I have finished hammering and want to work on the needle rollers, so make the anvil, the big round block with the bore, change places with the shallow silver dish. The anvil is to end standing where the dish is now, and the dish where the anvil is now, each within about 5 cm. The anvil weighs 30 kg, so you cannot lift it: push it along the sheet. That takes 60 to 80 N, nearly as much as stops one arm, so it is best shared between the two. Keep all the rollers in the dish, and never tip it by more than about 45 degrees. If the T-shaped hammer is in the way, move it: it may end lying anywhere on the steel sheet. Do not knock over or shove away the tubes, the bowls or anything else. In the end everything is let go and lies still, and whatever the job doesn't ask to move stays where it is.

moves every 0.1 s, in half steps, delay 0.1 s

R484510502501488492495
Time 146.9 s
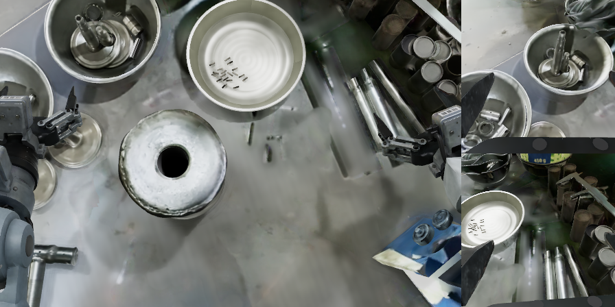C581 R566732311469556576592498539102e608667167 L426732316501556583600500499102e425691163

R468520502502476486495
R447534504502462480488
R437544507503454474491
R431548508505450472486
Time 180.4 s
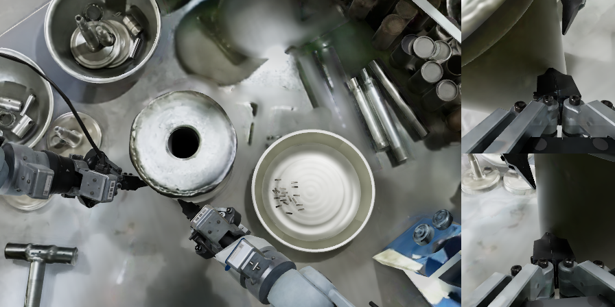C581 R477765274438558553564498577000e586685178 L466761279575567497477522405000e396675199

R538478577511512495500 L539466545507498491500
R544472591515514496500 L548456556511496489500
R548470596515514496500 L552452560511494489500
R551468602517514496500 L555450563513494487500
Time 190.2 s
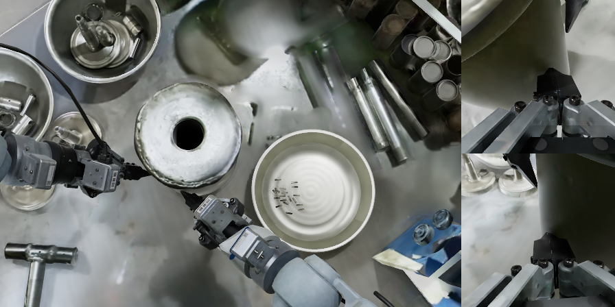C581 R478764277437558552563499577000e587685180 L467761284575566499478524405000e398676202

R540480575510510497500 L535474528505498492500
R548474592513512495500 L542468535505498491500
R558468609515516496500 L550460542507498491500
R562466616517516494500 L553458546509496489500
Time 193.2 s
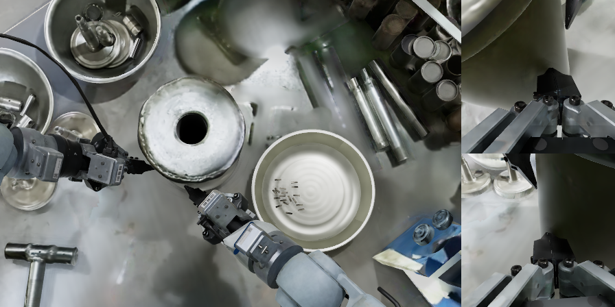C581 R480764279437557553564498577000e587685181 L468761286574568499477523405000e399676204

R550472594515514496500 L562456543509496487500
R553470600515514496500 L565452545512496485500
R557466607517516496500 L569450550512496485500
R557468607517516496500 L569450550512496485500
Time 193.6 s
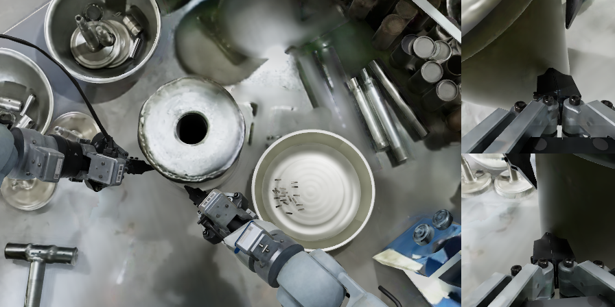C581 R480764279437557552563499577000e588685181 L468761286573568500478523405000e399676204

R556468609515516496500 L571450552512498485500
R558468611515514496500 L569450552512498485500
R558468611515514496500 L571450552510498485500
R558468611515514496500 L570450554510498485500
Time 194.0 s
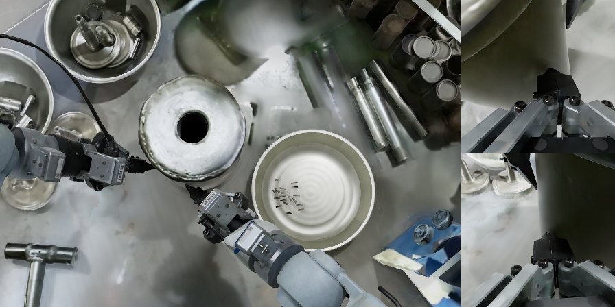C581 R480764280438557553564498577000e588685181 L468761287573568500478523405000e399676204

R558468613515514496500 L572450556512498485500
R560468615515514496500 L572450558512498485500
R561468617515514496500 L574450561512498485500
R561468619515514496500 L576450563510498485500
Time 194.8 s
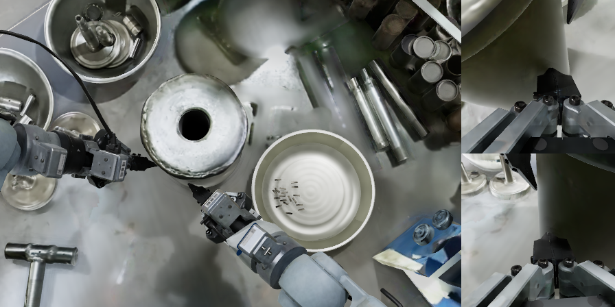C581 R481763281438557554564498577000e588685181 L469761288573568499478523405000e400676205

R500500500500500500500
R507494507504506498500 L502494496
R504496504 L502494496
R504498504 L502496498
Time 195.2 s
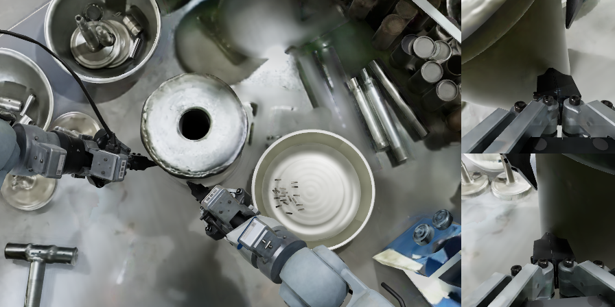C581 R481763281437557553564498577000e588685182 L469760288574568500479524405000e399676205

R504498504
R503498506
R512498517 L511498505502500498500
R519496528504504498500 L521496510502500496500
R527488547506506497500 L532486520505500494500
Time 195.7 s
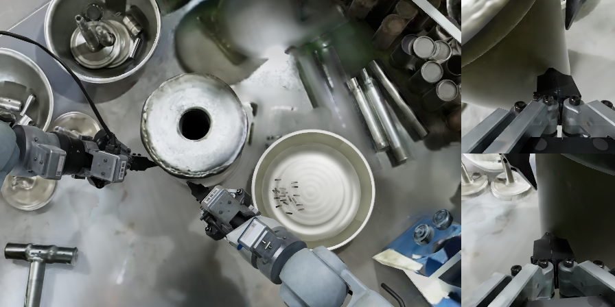C581 R481763281437557553564498577000e588685182 L469760288574567500479524405000e399676205

R537482566508510497500 L543474527507500491500
R545476581511512495500 L553462534509500489500
R551470598515514494500 L564454543509498487500
R555468605515514494500 L567452546509498487500
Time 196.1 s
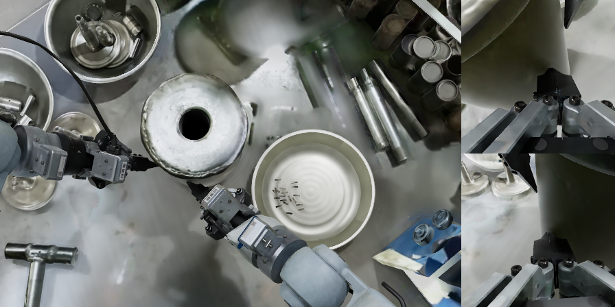C581 R481763281437557553563499577000e588685182 L469761288574568500478524405000e400676205

R558466611517516496500 L571448548512498485500
R558466611515516496500 L571448550512498485500
R558466611515514496500 L569450550510498485500
R500500500500500500500 L500500500500500500500
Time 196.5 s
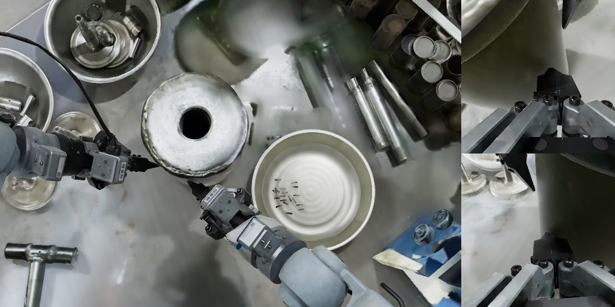C581 R481763281438558553564498577000e588685182 L469760288574568500478524405000e399676204

L500500500500500500500
R500498502 L521490510
R502498502 L504496500
R502498504
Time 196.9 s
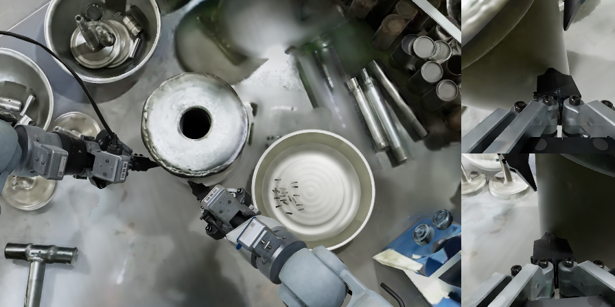C581 R481763281438558554564497577000e588685182 L470760288574567500478524406000e400677204

R502498504
R502498504
R508498515 L509496507
R515498528502502498500 L519494512502500496500
R523490547506506499500 L530484519505498494500
R533482564508508499500 L541472529507498493500
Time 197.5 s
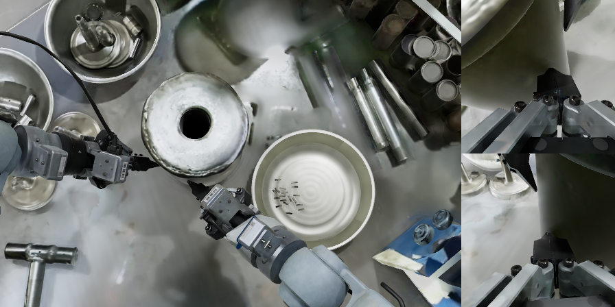C581 R481763281438557553564498577000e588685182 L470760288574567500478524405000e400677204

R542476579510510497500 L550462538507498491500
R550468596513514495500 L559454545509498487500
R553468600515514496500 L563450547509498487500
R557466607517514496500 L567448552512498485500
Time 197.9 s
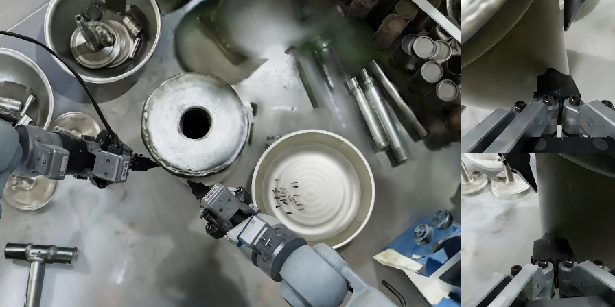C581 R481763281437558552563499577000e588685182 L470761288573568500478524405000e400677204

R556466609517514496500 L567448552512498485500
R558466609515514496500 L568448554512498485500
R558466611515516496500 L568450554511498487500
R500500500500500500500 L500500500500500500500
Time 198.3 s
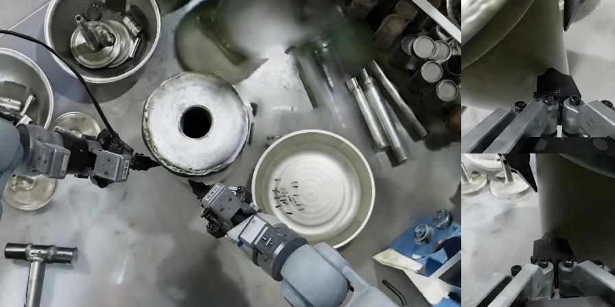C581 R481763282437558552563499577000e588685183 L470760288573568500478524405000e400677205

L500500500500500500500
R505496509 L510494503
R507496511 L504496496
R507496511 L504496498
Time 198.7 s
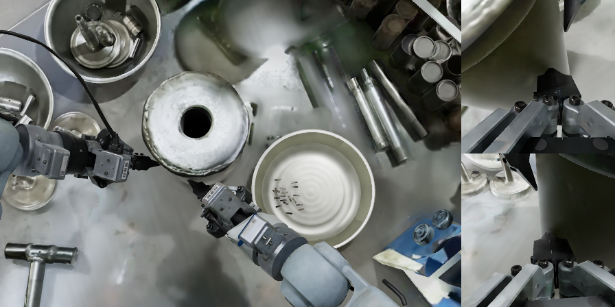C581 R481763282437558552563498577000e588685183 L470760288574568501478524406000e400677204

R505496511
R514498522 L511498507
R521498532504504498500 L519496512502500496500
R528490551508508499500 L530486521505498494500
R538482571510512497500 L541472531505498492500
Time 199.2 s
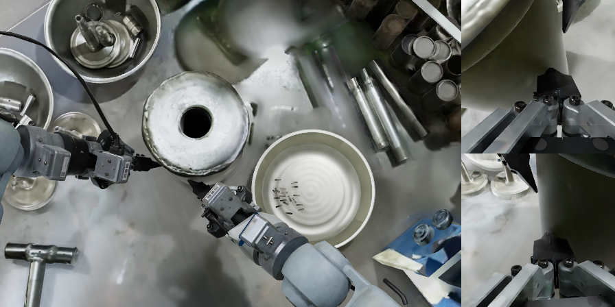C581 R481763282437558552563499578000e589685183 L471760287574568500478524406000e400677204

R547476586513514495500 L550462538507498489500
R555470603515516496500 L559454545509498487500
R559468607515516496500 L563450549512498485500
R562466616515516496500 L567448552512496485500
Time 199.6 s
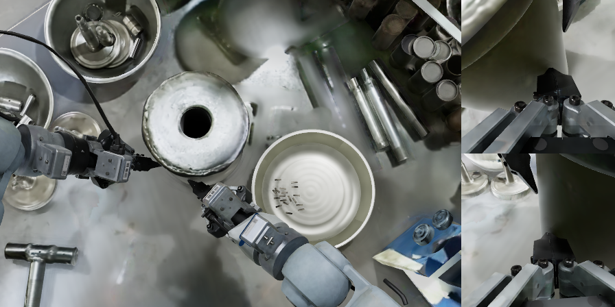C581 R481763282437557552563499578000e589685183 L471761288573568500478523405000e401677204

R562466616515516496500 L567448552512496485500
R562468616515516496500 L566448554512498485500
R562468616515516496500 L566448554512498485500
R561468617515516496500 L566450554512498485500
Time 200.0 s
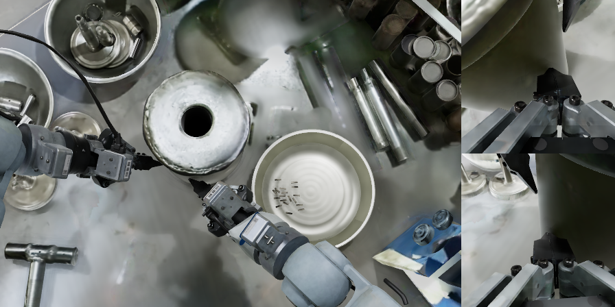C581 R482763282437557553563499577000e589685183 L471761288573568500478524405000e401677204

R500500500500500500500 L500500500500500500500
L500500500500500500500
R505496509 L502494498
R507496511 L502494498
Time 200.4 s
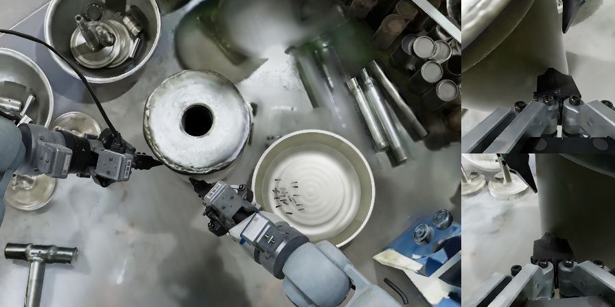C581 R482763282437557553563499577000e589685183 L471760288574567500478524405000e401678204

R507496511 L502496498
R507496511
R507496511
R514498522504504498500 L509496507
R521498532504506498500 L519496512502500496500
R530492552506508499500 L530486521505500494500
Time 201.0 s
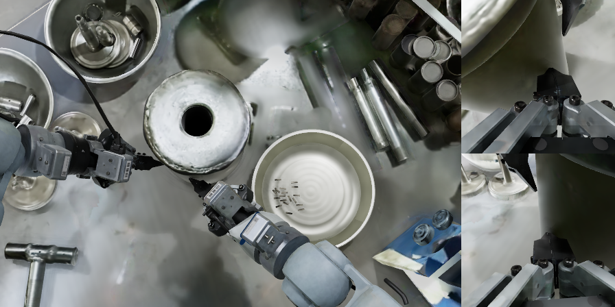C581 R482763282437557553563498577000e589685183 L471759288574567501479525406000e401677204

R538482571510510497500 L539474530507498493500
R547476586513512495500 L548462540507498491500
R555470601515514494500 L557454547509496489500
R559468607515516494500 L561450551511496487500
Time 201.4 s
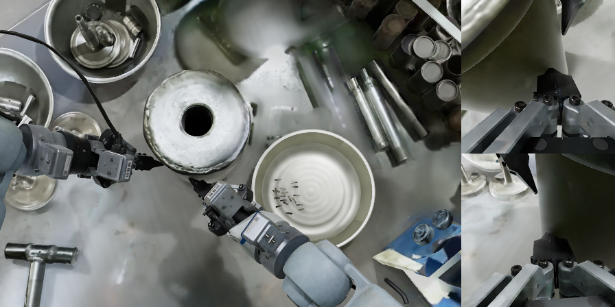C581 R482763283437557552563499577000e588685183 L472760288574568500478524405000e401678204

R562466614515516496500 L564448553511498487500
R564466616515516496500 L564448553511498487500
R562466614515514496500 L564450553512498485500
R562466614515514496500 L564450555512498485500
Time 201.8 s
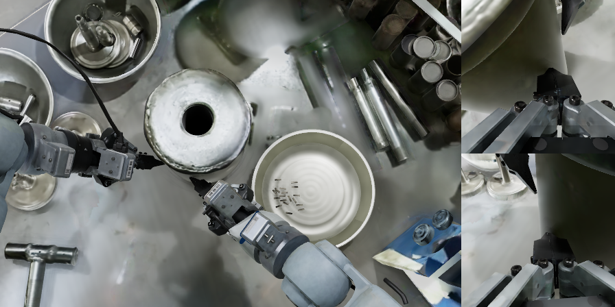C581 R482763283438558553564498577000e588685183 L472760288573568500478524405000e401678204

R562466614515514496500 L564450555512496485500
R500500500500500500500 L500500500500500500500
L500500500500500500500
R505496509 L517490510
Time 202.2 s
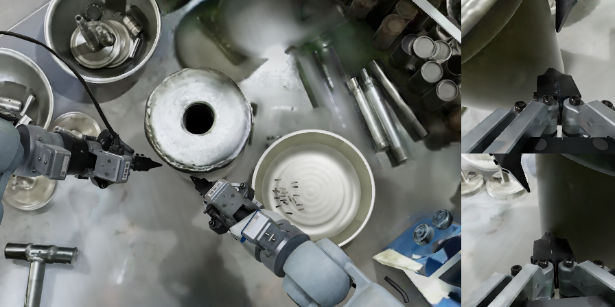C581 R482763283438558553564498577000e589685183 L471760288573568500478524406000e401678204

R507496509 L510492503
R507496509
R507496511
R507496511
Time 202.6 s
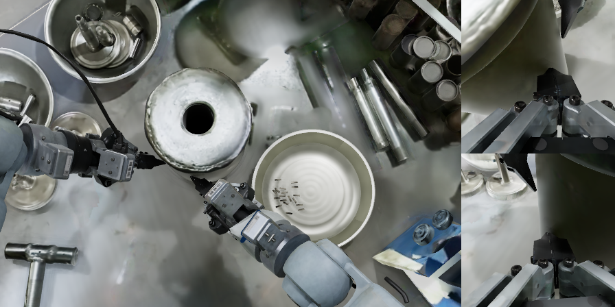C581 R482763283438558553564498577000e589685183 L472759288574567501478525406000e402678204

R514498522502504498500 L509498509
R521498532504504498500 L517496514502498498500
R531492550508506499500 L528486523505498494500
R539482569510510497500 L537474532507498493500
R547476584511512495500 L546464539507498491500
R555470599513514495500 L555454548509496489500
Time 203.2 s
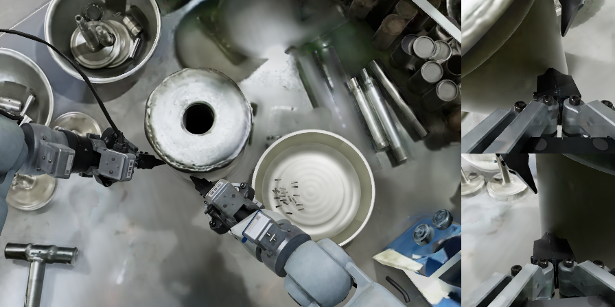C581 R482763283437557553563498577000e589685183 L472760288574568501478525406000e402678204

R559468605515516496500 L559452551509496487500
R562466612517516496500 L562450555511496487500
R562466612515516494500 L562450555511496487500
R562466612515516496500 L562450557511498487500
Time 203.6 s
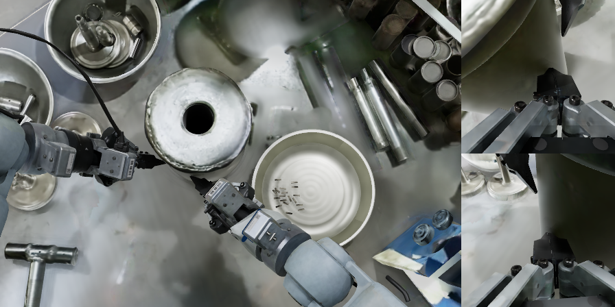C581 R482763283437557552563499577000e589685184 L472760289573568500479524405000e402678204

R562466614515516496500 L562450557511498487500
R562466612517516496500 L562450557511498487500
R560466611517514496500 L560450555511498487500
R560468611515514496500 L560450555511496487500
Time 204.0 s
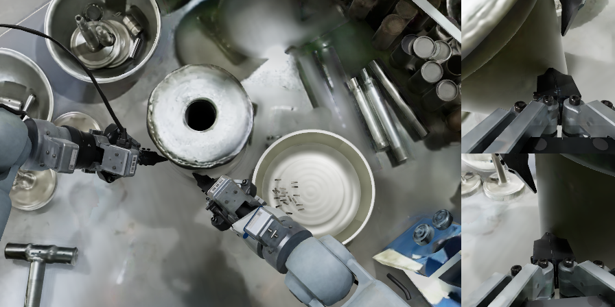C581 R483763285438557553564498577000e589685184 L473760290573568500478524405000e403678206

R560468611515514496500 L560452557511496487500
R560468613515514496500 L560452557512498485500
R562468616515514496500 L562452559512498485500
R564468616515514496500 L564450561509496487500
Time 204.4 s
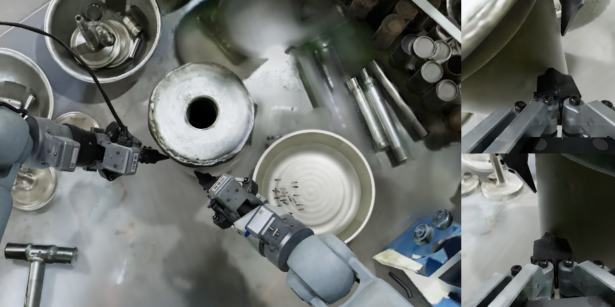C581 R484763286438557553564498577000e589685184 L474759291574568501478525406000e404678206

R500500500500500500500 L500500500500500500500
R500500500 L500500500
R499502490 L508494505
R496502481 L504498498
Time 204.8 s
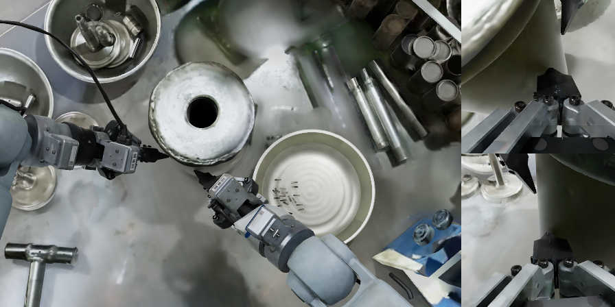C581 R484762286438557554564497577000e589685184 L474759291574568500478524406000e404678206

R494506483 L502496500
R494506483 L502498500
R496508483
R496508483
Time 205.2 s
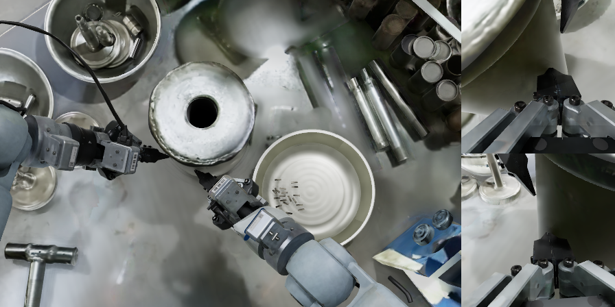C581 R484761286439556556565496576000e589685183 L474759291574568500478525406000e404678206

R496510483
R496510485
R495508487
R497506492
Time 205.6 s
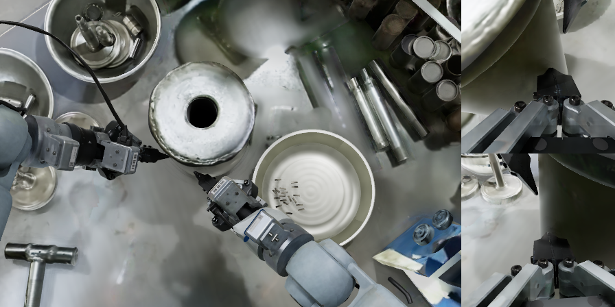C581 R484761285439556555565496576000e589685183 L474759291574568500478525406000e404678206

R499506494
R500504496
hold
hold
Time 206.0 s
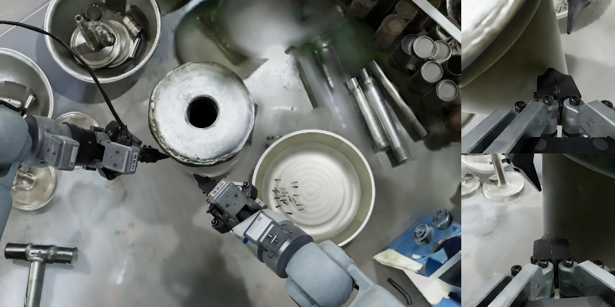C581 R484762284438557555565496576000e589685183 L474759291574568500478525406000e404678206

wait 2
R507498513 L508498505502498498500
R513494524502502500500 L515496512504498496500
R523486543506506499500 L524486521507498495500
R530482552506508499500 L533476530507498493500
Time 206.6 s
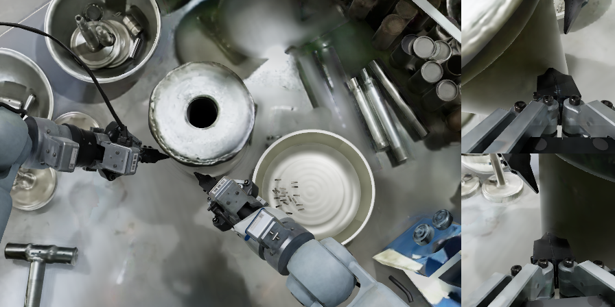C581 R484762285438557555565497576000e590685183 L474759291574568501478525406000e404679206

R532480558506508499500 L540470535509496491500
R540476573510508497500 L548462542509496489500
R542474575511510495500 L549460544509496489500
R544472579513512495500 L551460548511496489500
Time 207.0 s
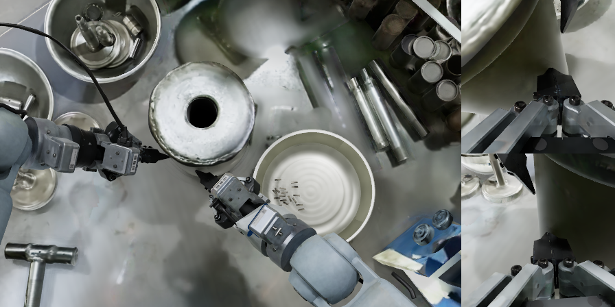C581 R484762286438557553564498577000e590685184 L474759291574568502479526406000e404679205

R544472579513512495500 L553460548511496489500
R544474579513512495500 L553460548509496489500
R545472581512512497500 L553460550509496489500
R545472581512512497500 L555460552509498489500
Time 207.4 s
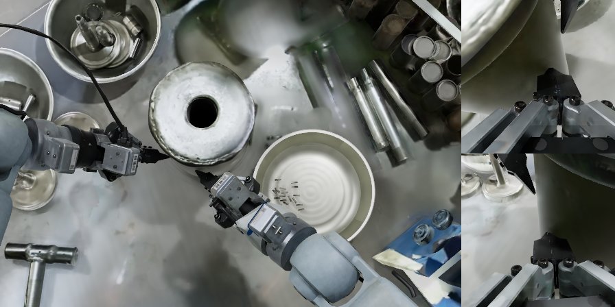C581 R484762286437558553564499577000e590685184 L474759291574568502479526406000e404679205

R547472584515512496500 L555460552509498489500
R547472584515514496500 L554460554509496489500
R547472584515514496500 L556460555509496489500
R549472586515514496500 L556460557509496489500
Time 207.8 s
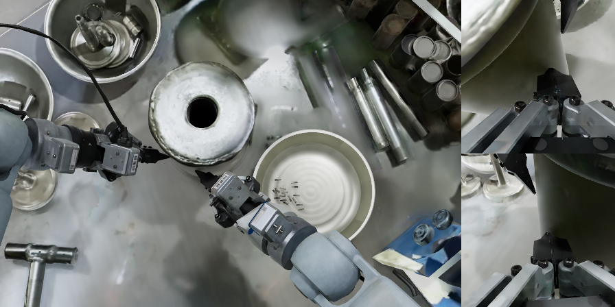C581 R484762286437558552563499577000e590685185 L474759291574568502479526406000e404679205

R549472586515514496500 L558460557509498489500
R549472588515514496500 L558460559509498489500
R550472590515514496500 L560460559509496489500
R550472590515514496500 L560460561509496489500
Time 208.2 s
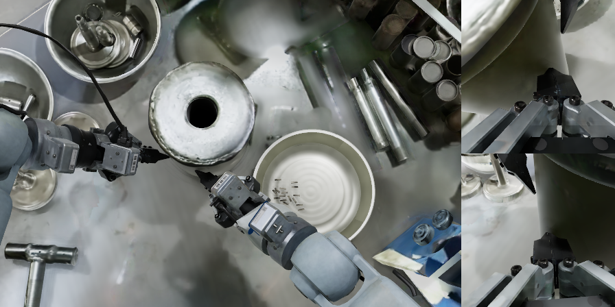C581 R484762286437557552563499577000e590685185 L474759291574568502479526406000e404679205

R550472592515514496500 L561460563509498489500e522498539
R552472592515514496500 L561460563509496489500
R552472594515514496500 L561460563511496489500
R552472594515514496500 L563460565511496489500
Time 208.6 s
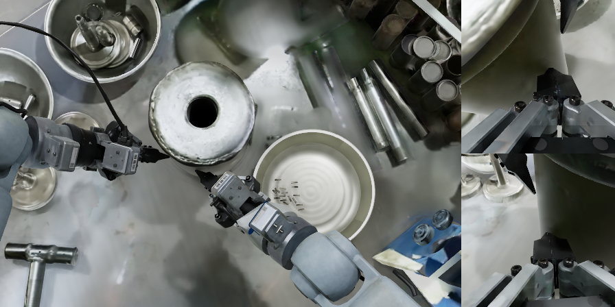C581 R484762286437557552563499577000e590685185 L474759291574568501478525406000e403678206

R554472595515514496500 L563460565511496489500
R554472597515514496500 L563460567511496489500
R554472597515514496500 L565460570511496489500
R555472599515514496500 L565458570509496489500
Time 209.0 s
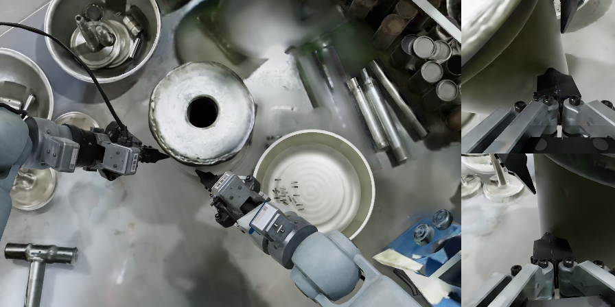C581 R484762286437557552563499578000e590685185 L474759291574567502479526406000e403678206

R555472599515514496500 L566458572509496489500
R555472601515514494500 L566460572509496489500
R557472601515514494500 L566458574509496489500
R557472603515514494500 L568460574511496489500
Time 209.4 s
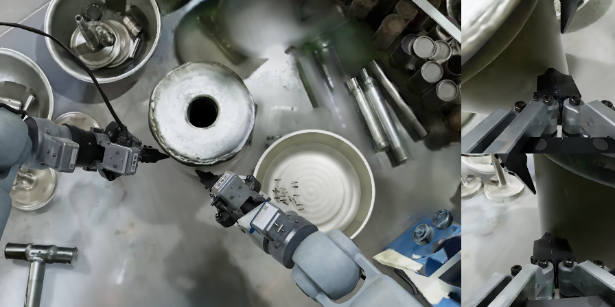C581 R484762286436557552563500578000e590685185 L474759291574567502479526406000e403678206

R559472603515514494500 L568458576511496489500
R559472605515516496500 L568460576511496489500
R500500500500500500500 L500500500500500500500
L500500500500500500500
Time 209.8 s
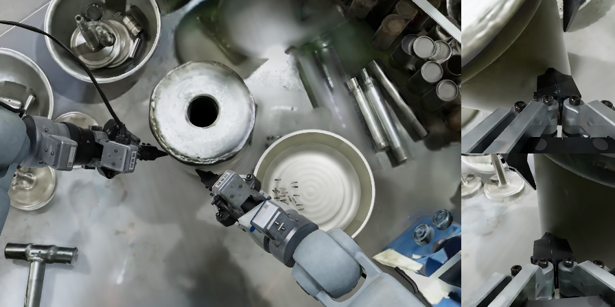C581 R485762286436557551563500578000e591685185 L473758291574567502479526406000e403678206

R502496502 L513494513
R502496504 L506498503
R502496504 L497498494
R502496504 L497498494
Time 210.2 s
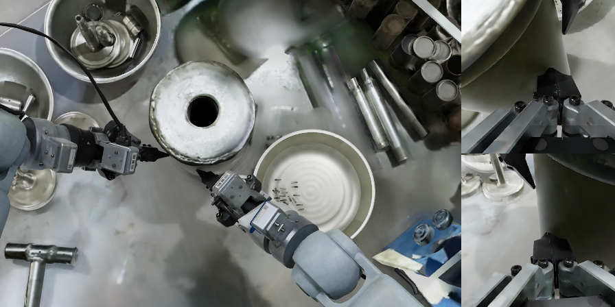C581 R485762286437558552563499578000e590685185 L474758291574567503480527406000e403678205

R501496506 L496500496
R501496506 L494504497
R502496504 L494504499
R502496504 L494504499
R508496517502502500500 L502498502
R515494532504504500500 L511492505500500500500
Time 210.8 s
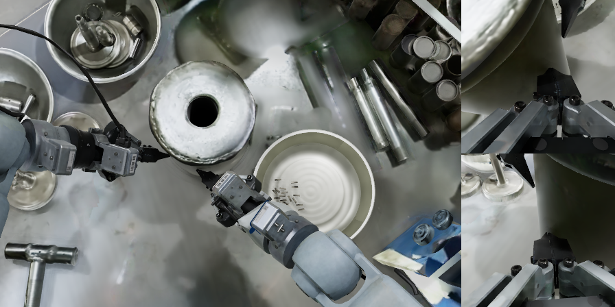C581 R485762286437558552563499578000e590685185 L474757291575566503480528406000e402678204

R523486549506508499500 L523482515502500498500
R533478566510510497500 L531472526504500496500
R541470583513512495500 L540462535507500493500
R549464598517516496500 L550454542509500491500
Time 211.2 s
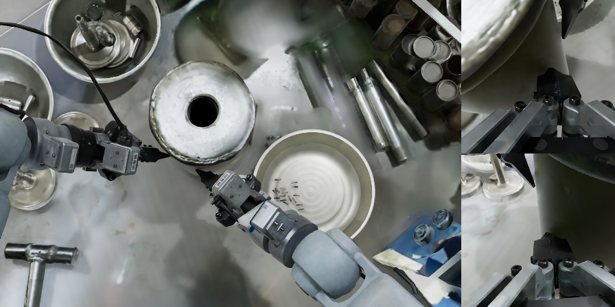C581 R485762286437558551563500578000e590685185 L474757291574568502479526406000e402678205

R553462604517516496500 L551452546509498489500
R554460609519516496500 L555448548509498489500
R556460611519516496500 L555450548509498489500
R556460611517516496500 L557450551511498487500
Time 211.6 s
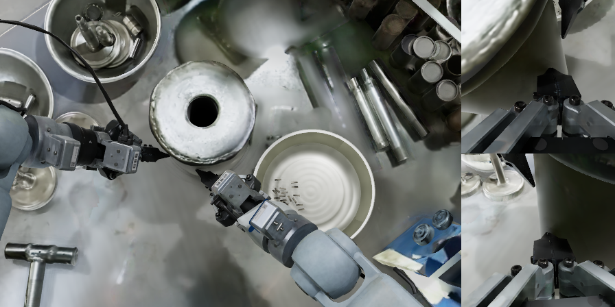C581 R485762286437558552563499578000e590685185 L474757291573568501479524405000e403678205

R558460613517516496500 L557450553511498487500
R558460615517516496500 L558450555511498487500
R558460615517516496500 L558450555511498487500
R559460617517516496500 L560450557511498487500e515496530
